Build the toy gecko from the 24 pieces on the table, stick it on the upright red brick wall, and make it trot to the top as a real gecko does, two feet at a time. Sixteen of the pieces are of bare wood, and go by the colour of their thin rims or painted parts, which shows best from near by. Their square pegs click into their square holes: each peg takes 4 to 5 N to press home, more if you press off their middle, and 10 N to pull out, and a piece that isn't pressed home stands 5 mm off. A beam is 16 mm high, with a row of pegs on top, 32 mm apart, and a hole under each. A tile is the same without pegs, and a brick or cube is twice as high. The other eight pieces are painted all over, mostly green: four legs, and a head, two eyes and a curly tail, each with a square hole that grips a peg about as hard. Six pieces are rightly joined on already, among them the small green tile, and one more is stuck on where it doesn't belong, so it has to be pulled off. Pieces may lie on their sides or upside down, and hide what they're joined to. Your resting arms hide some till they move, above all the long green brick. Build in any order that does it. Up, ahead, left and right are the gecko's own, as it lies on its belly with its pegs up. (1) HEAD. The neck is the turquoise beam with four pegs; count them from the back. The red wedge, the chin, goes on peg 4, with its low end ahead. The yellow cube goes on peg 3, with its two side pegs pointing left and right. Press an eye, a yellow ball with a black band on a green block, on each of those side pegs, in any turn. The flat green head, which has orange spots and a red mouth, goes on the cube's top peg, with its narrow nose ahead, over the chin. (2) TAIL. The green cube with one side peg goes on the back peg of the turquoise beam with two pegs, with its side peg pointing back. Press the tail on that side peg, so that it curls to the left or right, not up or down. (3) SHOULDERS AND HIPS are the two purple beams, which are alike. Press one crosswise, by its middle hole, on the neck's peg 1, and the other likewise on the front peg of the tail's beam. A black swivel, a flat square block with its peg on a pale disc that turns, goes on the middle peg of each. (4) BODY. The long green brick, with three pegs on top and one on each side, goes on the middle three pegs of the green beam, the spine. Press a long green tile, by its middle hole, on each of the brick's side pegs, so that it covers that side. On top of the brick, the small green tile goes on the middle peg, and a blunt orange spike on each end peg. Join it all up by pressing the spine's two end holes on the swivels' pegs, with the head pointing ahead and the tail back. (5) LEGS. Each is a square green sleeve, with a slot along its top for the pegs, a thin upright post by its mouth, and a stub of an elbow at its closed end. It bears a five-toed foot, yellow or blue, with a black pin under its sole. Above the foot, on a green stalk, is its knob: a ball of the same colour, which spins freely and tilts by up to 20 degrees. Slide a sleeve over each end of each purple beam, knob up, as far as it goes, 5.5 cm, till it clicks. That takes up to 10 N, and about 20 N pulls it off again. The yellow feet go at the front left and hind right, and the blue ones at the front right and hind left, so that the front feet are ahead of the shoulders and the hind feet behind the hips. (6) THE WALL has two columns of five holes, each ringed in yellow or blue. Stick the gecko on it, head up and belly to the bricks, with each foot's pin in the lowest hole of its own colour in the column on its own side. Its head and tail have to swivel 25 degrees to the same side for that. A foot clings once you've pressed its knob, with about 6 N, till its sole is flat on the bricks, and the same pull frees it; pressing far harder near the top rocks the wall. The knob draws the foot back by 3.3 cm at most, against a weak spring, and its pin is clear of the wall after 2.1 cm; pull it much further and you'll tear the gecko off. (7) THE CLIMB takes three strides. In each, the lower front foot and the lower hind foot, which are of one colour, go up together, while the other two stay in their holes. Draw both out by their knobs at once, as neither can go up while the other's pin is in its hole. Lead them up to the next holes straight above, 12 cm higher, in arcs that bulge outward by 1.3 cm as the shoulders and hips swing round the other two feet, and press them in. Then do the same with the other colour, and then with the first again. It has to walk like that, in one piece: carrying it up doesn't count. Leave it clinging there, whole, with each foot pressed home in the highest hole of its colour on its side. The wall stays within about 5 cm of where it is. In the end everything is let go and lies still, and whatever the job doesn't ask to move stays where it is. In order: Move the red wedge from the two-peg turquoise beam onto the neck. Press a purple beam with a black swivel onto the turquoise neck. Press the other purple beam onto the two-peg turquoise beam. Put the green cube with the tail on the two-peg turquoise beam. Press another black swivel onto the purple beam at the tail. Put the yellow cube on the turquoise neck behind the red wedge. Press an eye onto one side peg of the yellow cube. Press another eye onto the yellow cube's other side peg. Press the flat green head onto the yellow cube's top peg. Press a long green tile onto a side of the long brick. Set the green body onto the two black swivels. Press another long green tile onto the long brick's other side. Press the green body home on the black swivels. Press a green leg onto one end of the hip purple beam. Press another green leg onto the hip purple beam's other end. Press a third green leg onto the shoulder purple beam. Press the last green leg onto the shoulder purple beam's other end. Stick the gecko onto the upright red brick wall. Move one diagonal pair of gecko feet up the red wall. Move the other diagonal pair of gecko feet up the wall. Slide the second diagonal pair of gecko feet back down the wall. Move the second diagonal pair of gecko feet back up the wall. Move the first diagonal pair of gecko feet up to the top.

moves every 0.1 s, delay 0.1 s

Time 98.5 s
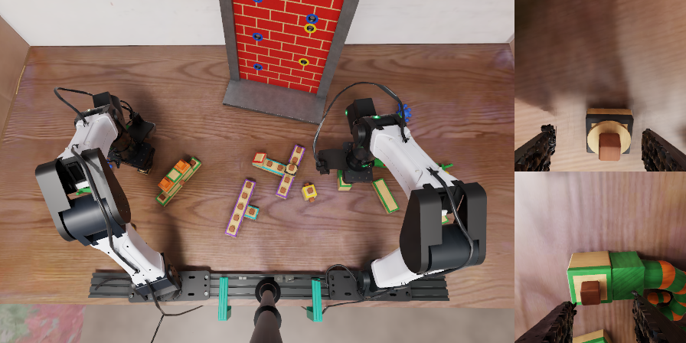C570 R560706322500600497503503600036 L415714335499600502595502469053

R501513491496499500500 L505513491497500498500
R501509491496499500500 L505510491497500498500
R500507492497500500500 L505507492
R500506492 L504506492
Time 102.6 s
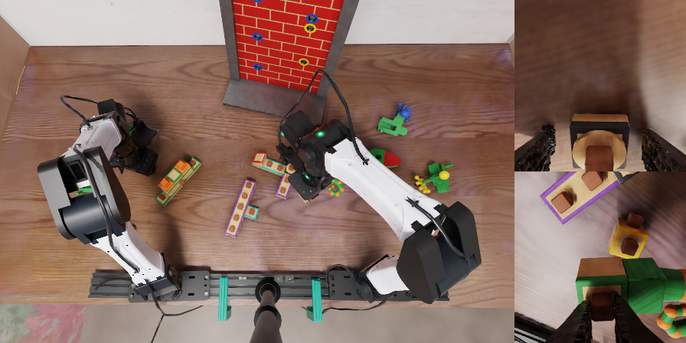C570 R529692307501600494583503556013 L416718333500600501595501469053

R463488494503532502490 L503501496
R463491494502532501490 L503501496
R463492494503532501490 L504501496
R464493494503532501490 L504501496
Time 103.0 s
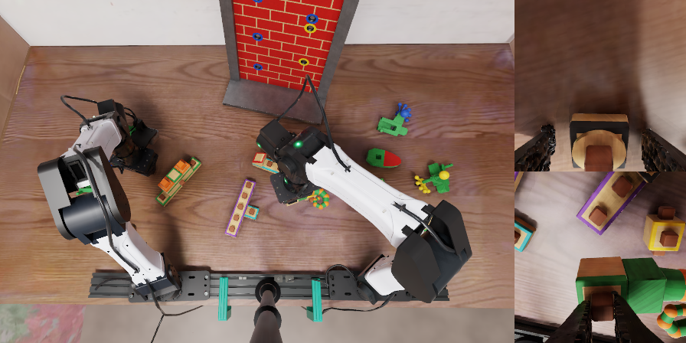C570 R517691303500600496596501527013 L416718333500600501595501469053

R466494494503532502490 L503501496
R466495496503532502490 L503501496
R466496497503532502490 L503501497
R467498498503532502490 L503501497
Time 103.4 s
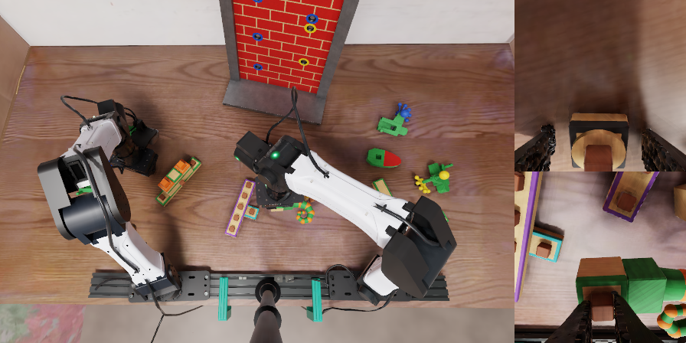C570 R510692300501600496600499503013 L416718332500600500595501469053

R469500498504532502490 L503501497
R473503500504526502490 L503501497
R478505502504519502490 L503501497
R483505504503514501490 L503501496
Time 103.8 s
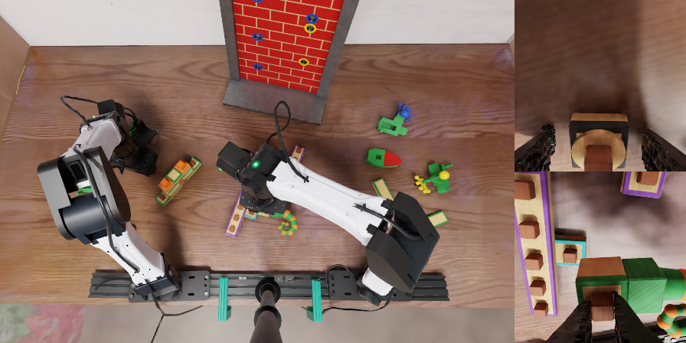C570 R501696298500600497596499474013 L416718332500600500595501469053

R486503503503509501490 L502501497
R488502503503506501490 L502501498
R489501503503503501490 L501501498
R490502502503502501490 L501501498
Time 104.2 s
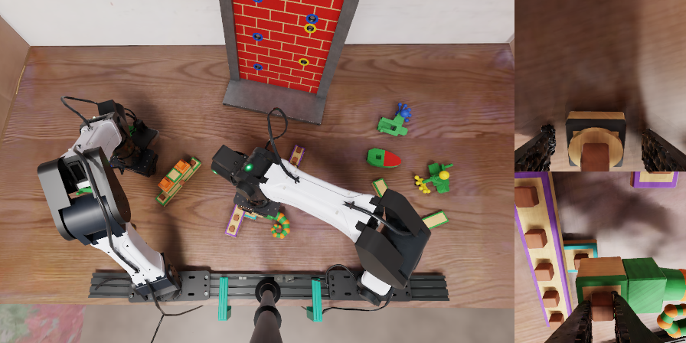C570 R499698298499600497594500467013 L416718332500600500595500469053

R491504502 L502501498
R492505501 L502501498
R495504500 L501501499
R498503499
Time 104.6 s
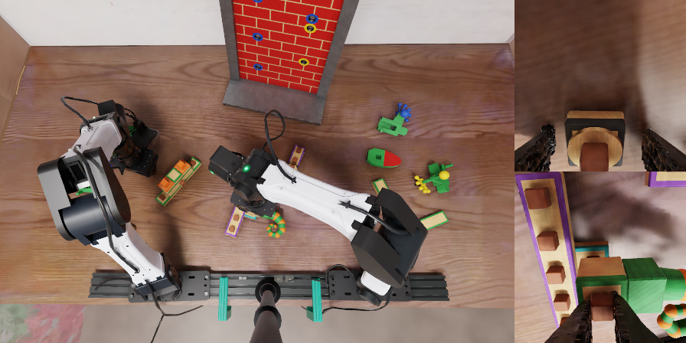C570 R497699299497600498594502465013 L416718332500600500595500469053

R498502499
R498501499
R499501499
hold
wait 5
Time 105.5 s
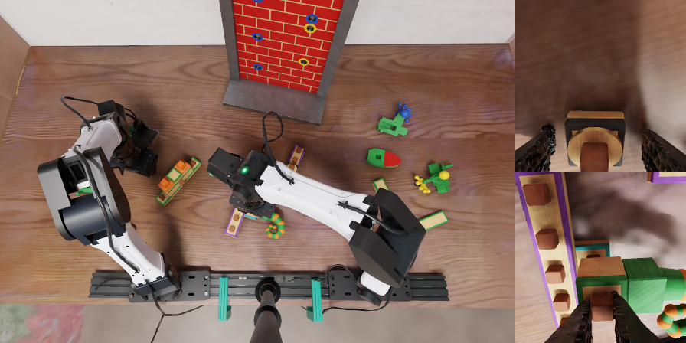C570 R496700298498600499594501466013 L416718332500600500595500469053

hold
hold
hold
hold
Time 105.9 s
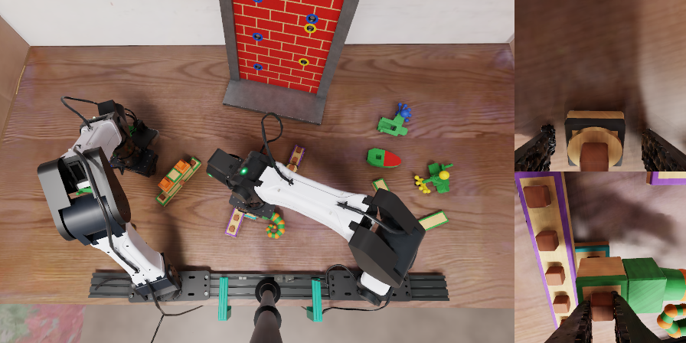C570 R497700299499600499594501465013 L416718332500600500595500470053

hold
R496502501 L501501500500500500468
R494504501501499500490 L501501500500500500468
R492504501502498501490 L498500500500500502485
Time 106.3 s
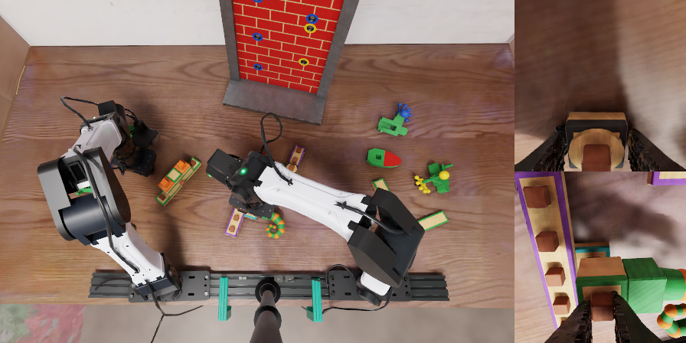C570 R496701299499600499594501466013 L417718332502600500595498470033

R494501501 L496500500500500503491
R498501501501500500490 L496500500500500503491
R501504500499500499490 L496500500500500503491
R501505500 L496500500500500503490
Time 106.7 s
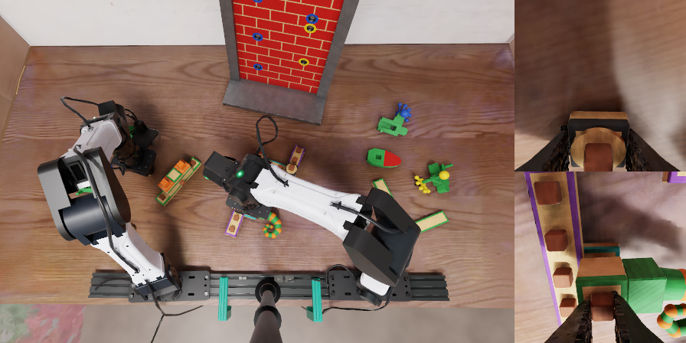C570 R494702299498600501594502467013 L418718332503600500595498470031

R501505500499500498490 L496500500500500503490
R501502500 L496500500500500503490
L496500500500501503490
L496500500500501503490
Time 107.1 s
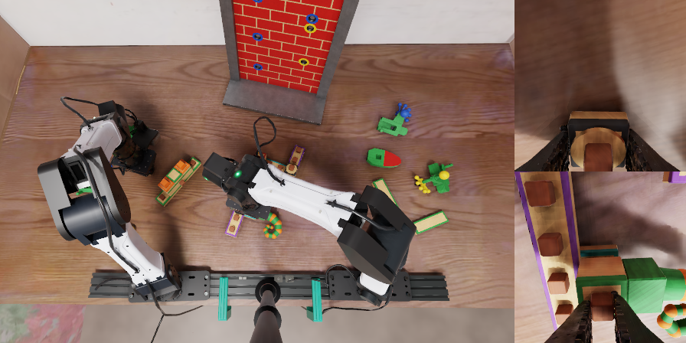C570 R495703299500600500594500467013 L418718332503600500595498470030

L496500500500501503490
L496500500500501503490
R499498501 L496500500500501503490
R499498501 L496500500500501503490
R499498501 L496500500500501503490
R499498501 L496500500500500503490
R499498501 L496500500500500503490
R499498501 L497500500
R499498501 L497500500
R498498501 L497500500
R498498501 L497500500
R498499501 L497500500
R498499501 L497500500
R498500501 L497500500
L497500500
L497500500
L497500500
R499502500499500500490 L497500500
R500504500 L497500500
R500505500499500499490 L497500500
R500505499 L497500500
R500504500 L497500500
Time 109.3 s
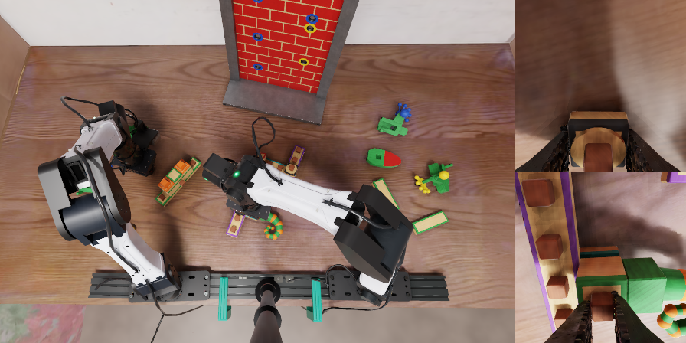C570 R495705299502600499594498467013 L418718331502600500595498470031

R500503500 L497500500
R500503499 L497500500
R500503500 L497500500
R500503499 L497500500
R500503499 L497500500
R500503499 L497500500
R500503499 L497500500
R500503499 L497500500
R500503499 L497500500
R501503499 L497500500
R500503499 L497500500
R501502499 L497500500
R500502499 L497500500
R500502499 L497500500
R503508497498500498490 L497500500
R506514495497501496490 L497500500
R509519493496501495490 L497500500
R512521491495500494490 L497500500
R512521491495500494490 L497500500
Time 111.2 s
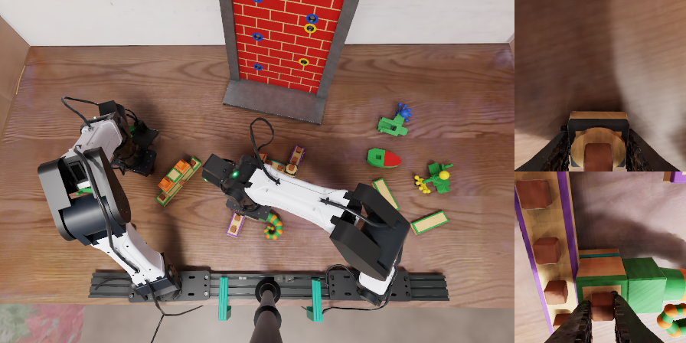C570 R495706299502600499594497466013 L418718332502600500595498470031

R512521491495500494490 L497500500
R512522491495500494490 L497500500
R509516493497500495490 L497500500
R506511495498500497490 L497500500
R503505497499500499490 L497500500
R500500499500500501490 L497500500
L497500500
L497500500
L497500500
L497500500
L497500500
L497500500
L497500500
L497500500
L497500500
L497500500
L497500500
L497500500
L497500500
L497500500
L497500500
L497500500
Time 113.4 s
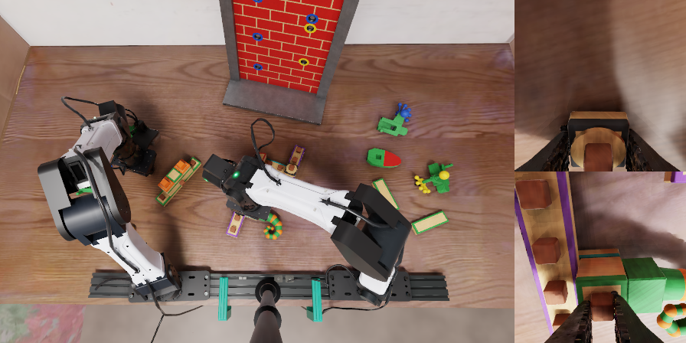C570 R495706299502600499594498466013 L418718332502600500595498470031

R501500499500500500524 L497485500
R501500499500500500524 L497470500
R500500499500500499517 L497465502
L503455516507507503490
R500498500 L511448523509514503490
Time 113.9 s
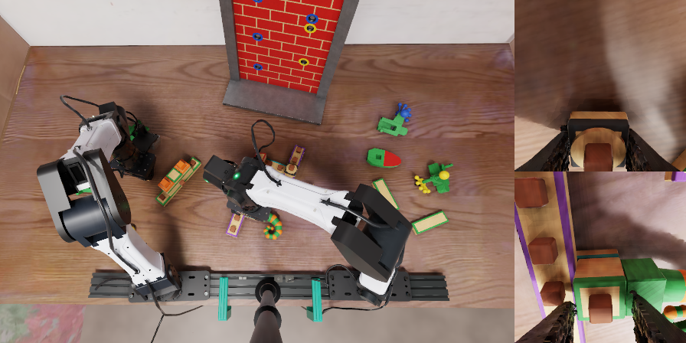C570 R495707298502600499594498467035 L418714327502600493595496470031

R500498501 L512454522509514502490
R500481501 L518457520509518501490
R500465501 L525459515508522501490
R503455507501507502500 L534458512508526500490
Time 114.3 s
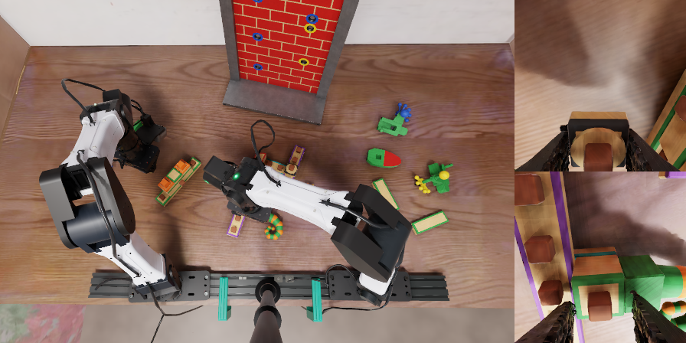C570 R497706297504600498594495467035 L424706329501600494590497457031

R503452513503513505500 L536458511509527500490
R504460512504512505500 L524465511508520500490
R511464517504516506500 L526469508508519500490
R519468518504519505500 L530470504508521499490
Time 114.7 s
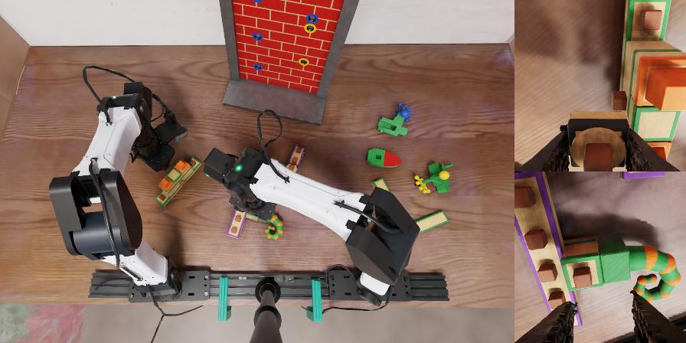C570 R499697297505600496591494459035 L435700329500600494578497437031

R518472516504517504500 L527471504507518499490
R523475515503518503500 L528472500507519499490
R530480514502520502500 L532475496506521499490
R528484513502517501500 L527477498506518499490
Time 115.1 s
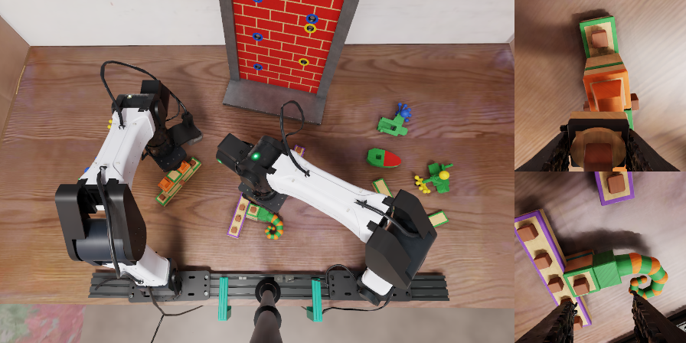C570 R505691302502600498583498444035 L444696328499600496564498424031

R530485512502518501500 L528479493505519498490
R533488512501519501500 L531482488504520498490
R530489510501516500500 L526484489503518498490
R531490511501517501500 L528484487503519498490
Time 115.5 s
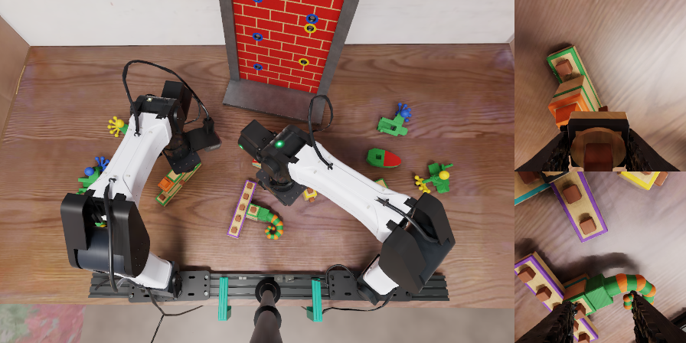C570 R514690306501600498571498429035 L454692325499600499548499412031

R534492511501519501500 L531486484503521498490
R528492510501516501500 L525487486503517498490
R527495510502517501500 L525488484503519498490
R529499510502519501500 L528490481502521498490
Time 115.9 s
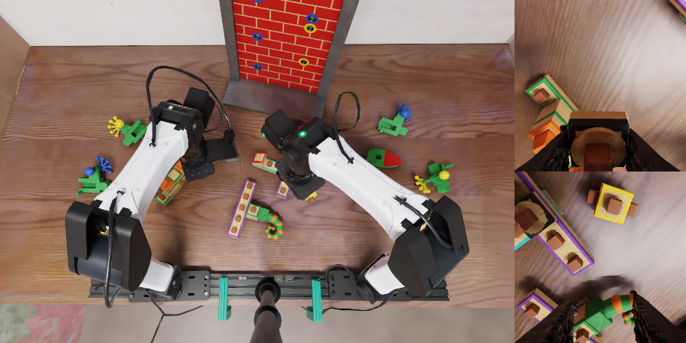C570 R523690309501600498556498417035 L464691320499600500529500404031

R532506512502524501500 L534493476502526498490
R529510511502525501500 L533494475503527498490
R520516507501518500500 L529498475503527497490
R512519503501511500500 L526500477503526497490
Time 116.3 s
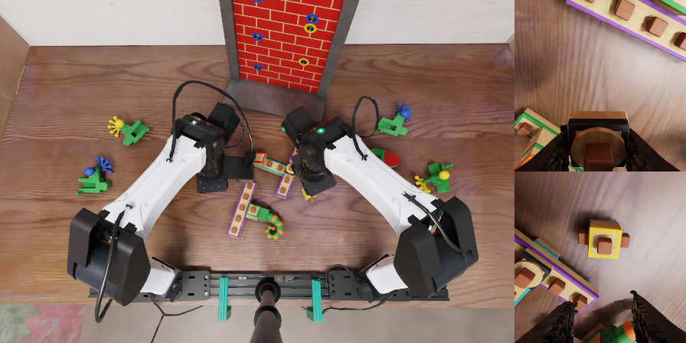C570 R531695313500600498538499408036 L473692312498600499506499400031

R506511501501506500500 L522506478502527497490
R506502500500504500500 L518508480502526497490
R505496502500503500500 L512504487502519497490
R504496503 L510504493502514497490
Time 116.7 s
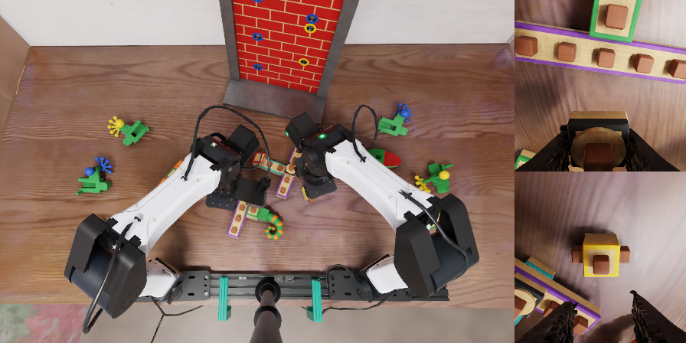C570 R532700312500600499533499406036 L480697304498600499480498402031

R504496503 L510505498503510496490
R504495503 L509507497502508497490
R504495503 L507505497501507497490
R504495503 L506501499501505498490
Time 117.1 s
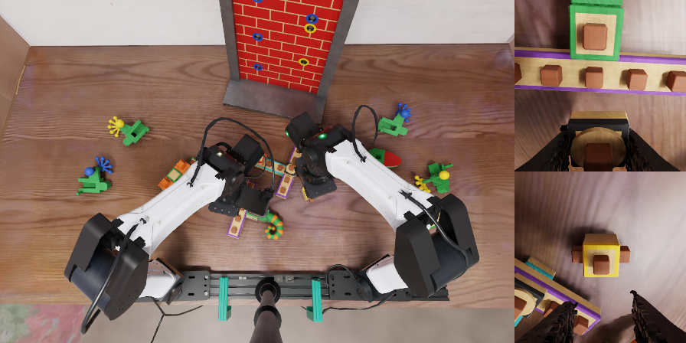C570 R532700312500600499533499405036 L482702302499600500471500404031

R504495503 L506500500501504498490
R504496503 L507502501501503498490
R502496503 L507504501500503498490
R501496503 L507505501
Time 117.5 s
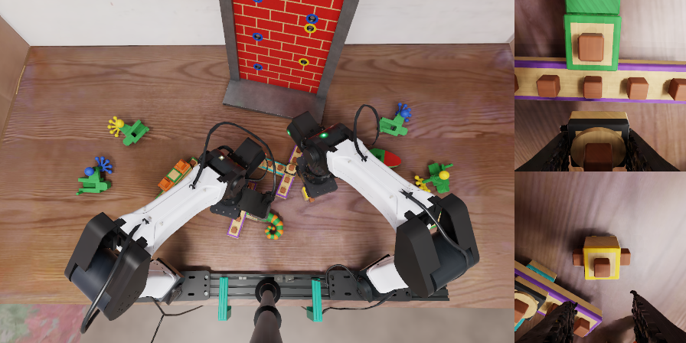C570 R533700313500600499531499405036 L483703302500600501470501405031

R500496503 L507505501
R500496503 L506502500
R500495503 L505499500
R500496503 L504498500
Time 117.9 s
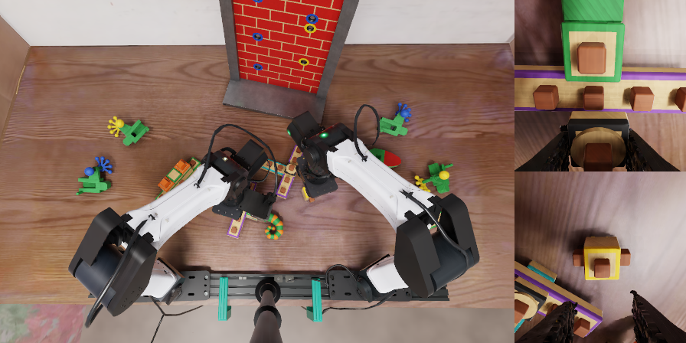C570 R533700313500600499531499405036 L483705302500600501469501405031

R500496503 L504497501
R500496503 L504497501
R500496503 L505497501
R500496503 L505497501
R500496503 L504497501
R500496502 L504497501
R499496502 L504497501
R499496503 L504497501
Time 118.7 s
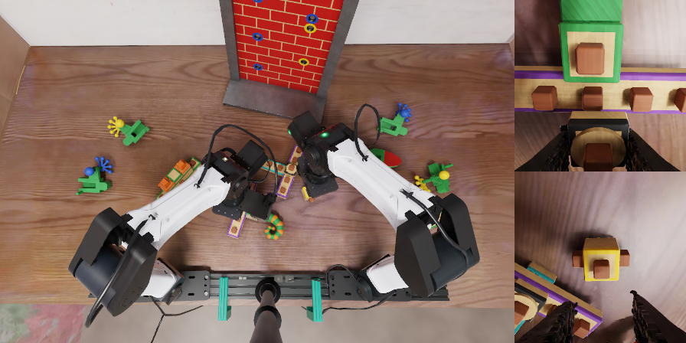C570 R533699313500600498531499405036 L483705302499600501469500405031

R499496503 L505497501
R499496503 L504497501
R499496502 L504497501
R499496502 L504497501
R499497502 L504497501
R499497502 L504497501
R500508501502502500500 L511500501501501497490
R502517501502503500500 L517503501501501495490
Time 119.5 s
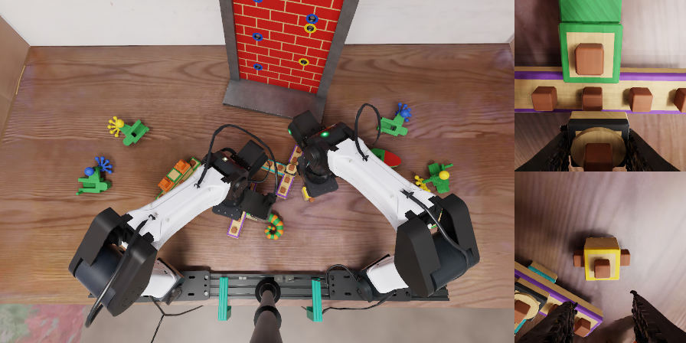C570 R533699313500600499530499405036 L484705302500600501468501405031

R504518498500503500500 L515504500500501496490
R506522492497502498500 L507504498
R505523493 L503503499498498500490
R504524492497501498500 L501503499
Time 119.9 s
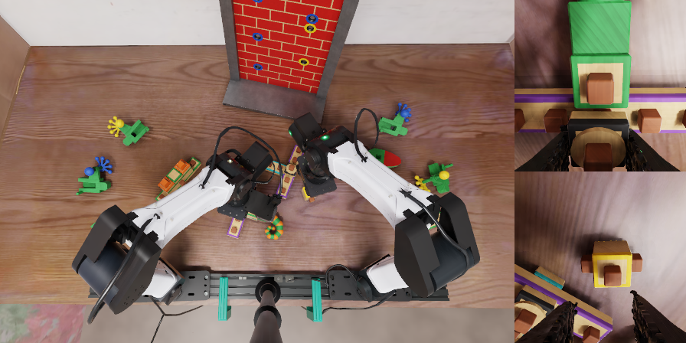C570 R533703315498600502528503404036 L487706302503600501466502406031

R505524491497500498500 L501503499
R504521492497500498500 L501502499
R504520492496500498500 L501502499499498500490
R504517492496500498500 L501503499
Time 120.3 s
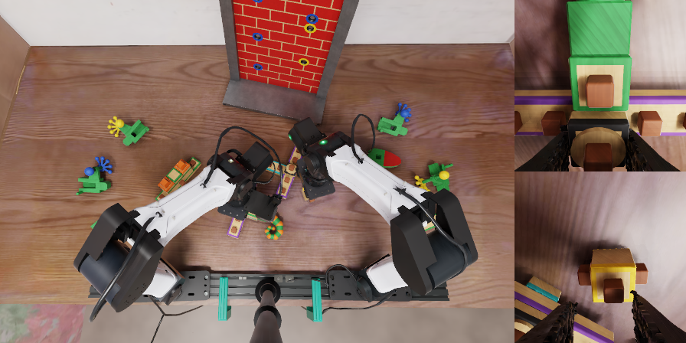C570 R533707315498600502528503404036 L487707302503600501466502406031

R504514492497500498500 L500505498498498501490
R504511492497500498500 L500506497497498502490
R504510493497500498500 L499507497497498502490
R504510493497500498500 L500506498497498502490
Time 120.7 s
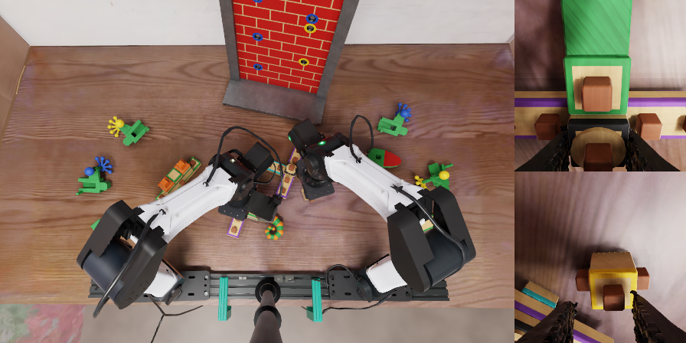C570 R533708315498600502527502404036 L487708302501600499466500406031

R504510493497500498500 L500503499
R504510493497500498500 L500502499
R504510493497500498500
R504510493497500498500
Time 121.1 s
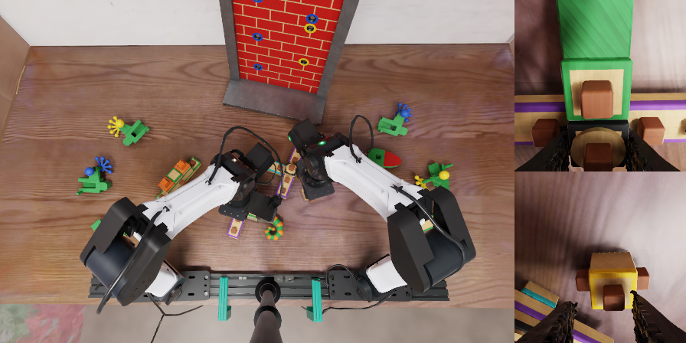C570 R533708314498600502527502404036 L487709302500600498466498406031

R503508494
R502505496
R501502498
hold
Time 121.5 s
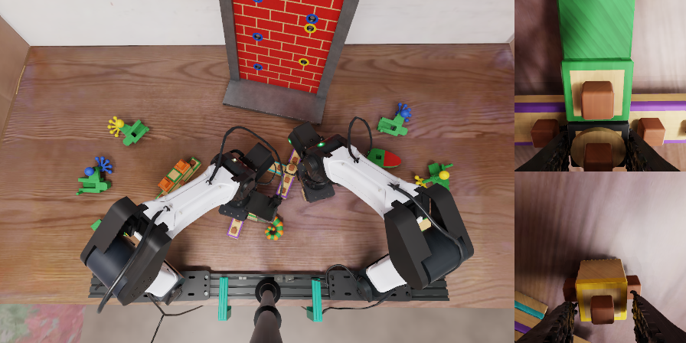C570 R534710313500600499527500404036 L487710302500600498466498406031

hold
hold
hold
hold
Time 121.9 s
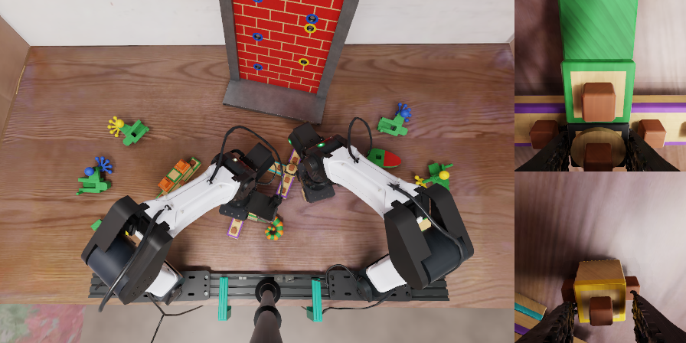C570 R534711313500600499527499404036 L487710301500600498467498405031

hold
hold
R500500500500499500471 L501500500501500499490
R500500500500499500471 L500500500503500499490
R500500500500499500486 L496505496501501500490
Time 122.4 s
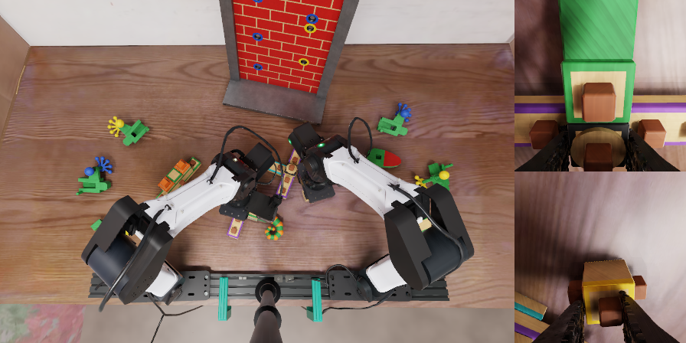C570 R534711313499600500527500404022 L487710301500600497468498405031

R500501499500499500486 L493509493499501502490
R500500499500499500486 L490513490498501504490
L487515487496500505490
L488514488496500505490
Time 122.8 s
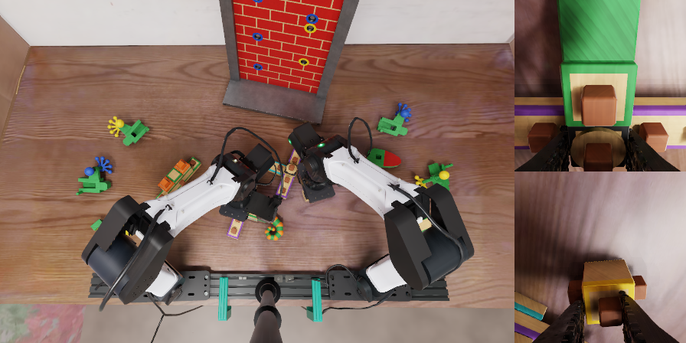C570 R534711313499600500527500404022 L487711301500600498468498405031

L488514488496501505490
L488514488496501505490
L490511490498501503490
L492509492498500503490
L493507494499500502490
L495505495500501501490
L496503497
L498501498501501500490
L499499499502500499490
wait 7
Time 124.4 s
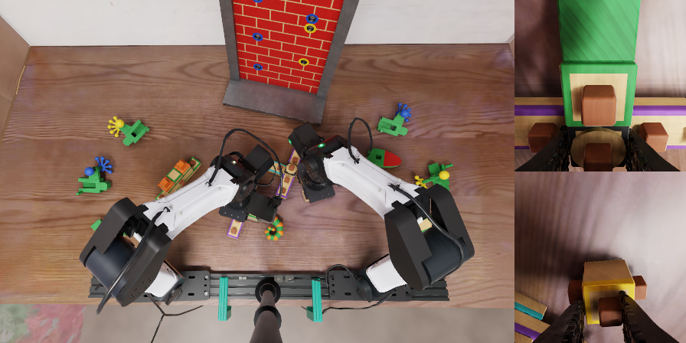C570 R534711313499600500528500404022 L487711301501600499467499405031

hold
hold
hold
R500500500500501500519 L499500500500500500514
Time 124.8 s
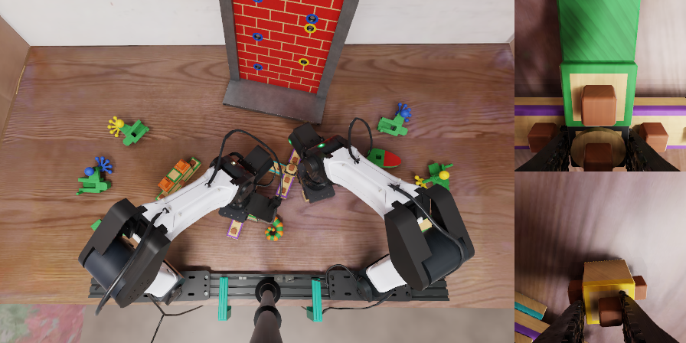C570 R534711313499600500528500404022 L487710301501600499467500405031

R500500500500501500519 L499500500500500500506
R500500500500500500513
R499499502
R499499502
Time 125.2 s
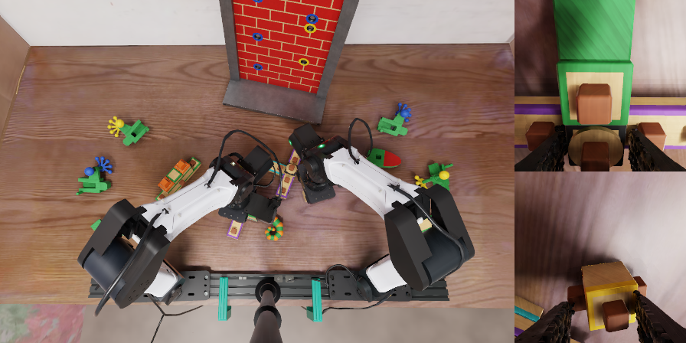C570 R535711312500600499528499404039 L487710301501600499467500405036

R499499502
R499499502
R498499501
R498498501
R498498501 L499485501
R498498501 L499470500
R498497501 L502466504
R499497501 L505468511505493498500
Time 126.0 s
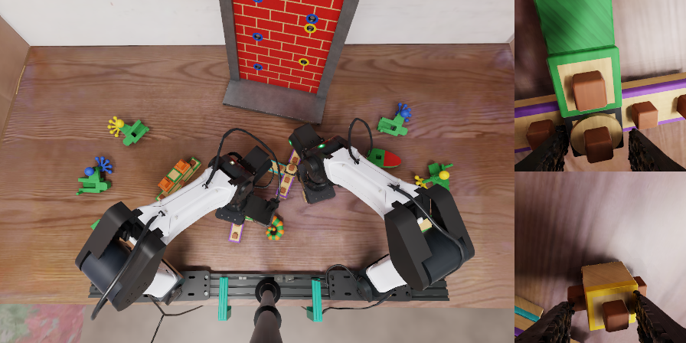C570 R535711312500600499528499404039 L485707299499600496467496406036

R499497502 L500475508505485500500
R499497502 L496481506506478501500
R498497501 L494482507507475502500
R498497501 L491484507508473503515
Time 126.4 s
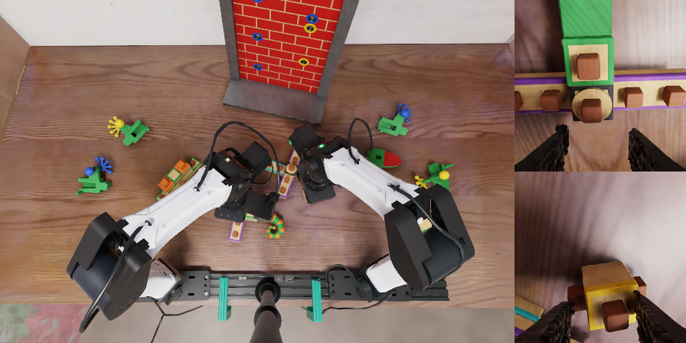C570 R535711312500600499528499404039 L484701299499600498480498402036

R499497502 L490486506507472503515
R499497502 L488487505508471503507
R499497501 L486489504507471503500
R498497501 L483491502507470504500
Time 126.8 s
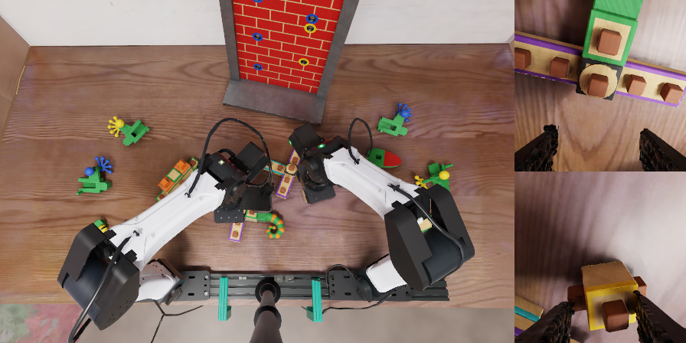C570 R535711312500600499528499404039 L481698299496600503506503400050

R498497501 L481494500506470505500
R499497502 L479496499506470505500
R499497502 L478496500507471505500
R499497502 L477496500507471505500
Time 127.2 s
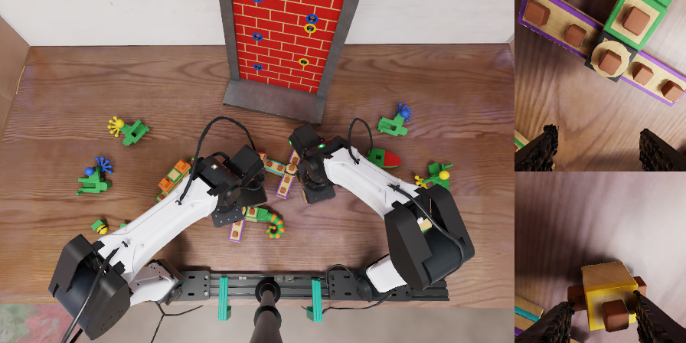C570 R535711312500600499528499404039 L477696297492599507536509407050

R498497501 L476496500507470505500
R498497501 L475497500507470505500
R499497502 L475497500508470505500
R499497502 L475497500508470505500
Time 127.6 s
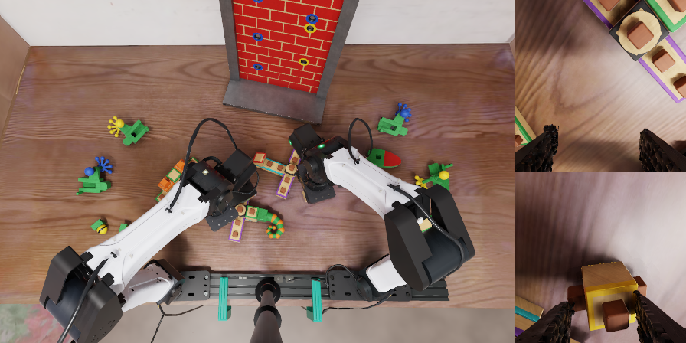C570 R535711312500600499528499404039 L471695296488599509557514419050

R499497502 L475497499508470505500
R498497501 L474498499508471505500
R498497501 L474498499509471505500
R499497502 L473498500509471505500
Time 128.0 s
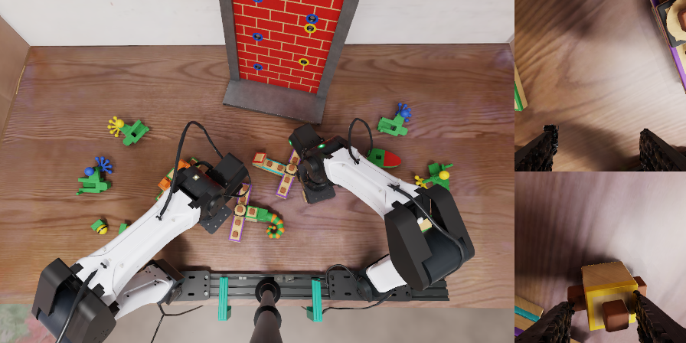C570 R535711312500600499528499404039 L465694295483598511576520439050

R499497502 L473498500509471505500
R499497501 L473498500509471505500
R498497501 L473498499509471505500
R498498501 L473498499510471505500
